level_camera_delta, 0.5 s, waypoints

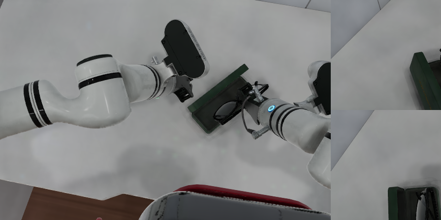R 164 707 288, -20 81 55, 51 57 -65, 4. L 45 688 326, 39 82 42, 44 23 -87, 0. Camera 812, 0 94 35, 100 0 0

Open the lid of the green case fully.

R493525508508499506496 L500500500500500500500
